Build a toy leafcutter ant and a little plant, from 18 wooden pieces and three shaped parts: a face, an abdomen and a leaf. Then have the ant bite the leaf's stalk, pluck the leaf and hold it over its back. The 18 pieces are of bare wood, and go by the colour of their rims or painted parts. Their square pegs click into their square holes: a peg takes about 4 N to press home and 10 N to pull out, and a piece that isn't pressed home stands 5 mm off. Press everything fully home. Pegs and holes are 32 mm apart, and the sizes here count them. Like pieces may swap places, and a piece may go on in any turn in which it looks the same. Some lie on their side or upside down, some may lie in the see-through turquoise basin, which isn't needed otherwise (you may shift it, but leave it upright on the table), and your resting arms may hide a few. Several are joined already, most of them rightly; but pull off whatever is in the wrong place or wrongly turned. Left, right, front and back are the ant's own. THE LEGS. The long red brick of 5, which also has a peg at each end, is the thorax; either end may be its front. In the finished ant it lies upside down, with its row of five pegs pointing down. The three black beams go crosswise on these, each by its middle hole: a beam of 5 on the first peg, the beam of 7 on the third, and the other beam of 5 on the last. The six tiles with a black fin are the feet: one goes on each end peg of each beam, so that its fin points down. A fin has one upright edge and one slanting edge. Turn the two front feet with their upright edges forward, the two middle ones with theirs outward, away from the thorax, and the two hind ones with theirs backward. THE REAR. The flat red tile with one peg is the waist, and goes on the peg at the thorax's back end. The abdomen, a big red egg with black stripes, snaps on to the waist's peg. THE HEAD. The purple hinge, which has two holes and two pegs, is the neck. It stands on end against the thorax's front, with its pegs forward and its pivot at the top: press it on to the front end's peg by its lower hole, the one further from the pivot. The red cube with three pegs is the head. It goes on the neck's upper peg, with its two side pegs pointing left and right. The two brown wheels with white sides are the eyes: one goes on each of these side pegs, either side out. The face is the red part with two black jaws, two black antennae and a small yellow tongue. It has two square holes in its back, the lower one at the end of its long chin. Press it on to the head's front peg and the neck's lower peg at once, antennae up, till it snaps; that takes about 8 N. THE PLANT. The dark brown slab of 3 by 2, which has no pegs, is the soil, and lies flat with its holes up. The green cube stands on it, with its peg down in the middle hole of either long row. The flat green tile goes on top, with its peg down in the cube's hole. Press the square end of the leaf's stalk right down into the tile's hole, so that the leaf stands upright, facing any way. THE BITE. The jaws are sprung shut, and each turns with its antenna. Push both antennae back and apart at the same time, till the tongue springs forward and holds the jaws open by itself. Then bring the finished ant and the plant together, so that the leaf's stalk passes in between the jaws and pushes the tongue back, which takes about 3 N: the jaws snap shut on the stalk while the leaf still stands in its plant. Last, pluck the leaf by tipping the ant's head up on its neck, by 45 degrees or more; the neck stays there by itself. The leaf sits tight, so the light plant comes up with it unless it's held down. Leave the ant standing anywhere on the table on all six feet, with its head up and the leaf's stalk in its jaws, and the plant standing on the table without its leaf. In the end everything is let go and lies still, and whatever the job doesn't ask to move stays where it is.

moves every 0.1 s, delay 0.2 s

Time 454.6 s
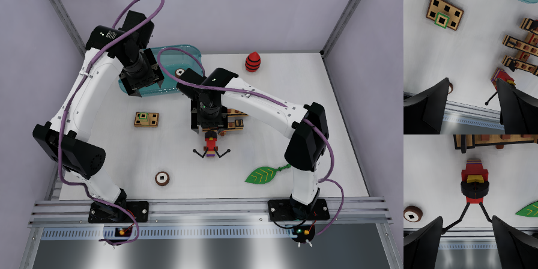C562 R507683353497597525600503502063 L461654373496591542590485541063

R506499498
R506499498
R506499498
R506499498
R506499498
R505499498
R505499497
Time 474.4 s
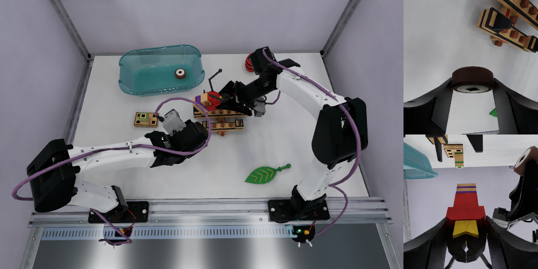C562 R516674375430571500501501400044 L499693347517569571575445536051

L515448520517481469490
L513447519517482468490
L511445517516482468490
L508445515515483467490
L506444513514483466490
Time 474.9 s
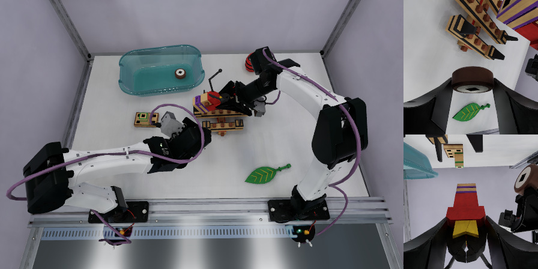C562 R516674375430571500501501400044 L505683350522554581551423538052

L504444512513483466490
L502446511513483466490
L501448511512484467490
L499458516510486473490
L498465522509489479490
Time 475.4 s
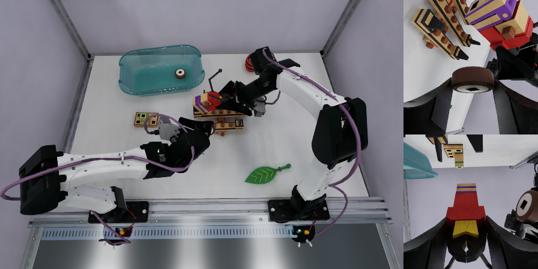C562 R516674375430571500501501400044 L508672351524539589519408535052

L498471524508491484490
L498477524507492487490
L499482521506493490490
L500484519505495491490
L500484518505496492490
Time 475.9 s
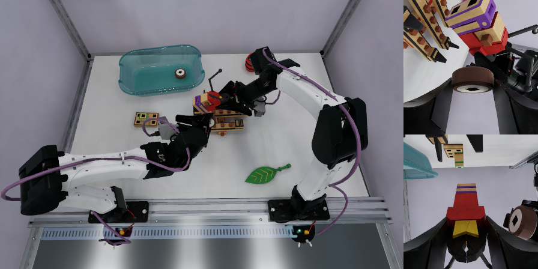C562 R516674375430571500501501400044 L508669355523533592507406532052

L500484518505496492490
L501485515505497492490
L502485512505497493490
L501484509505498494490
L500484508505498495490
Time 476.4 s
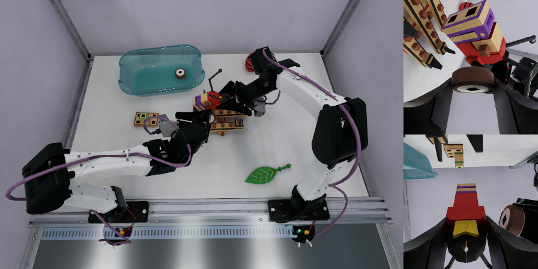C562 R516674375430571500501501400044 L508669359522532592503405532052

L500484508504498495490
L499484508504497495490
L499484508505497495490
L499484508505497495490
L499484508505497495490
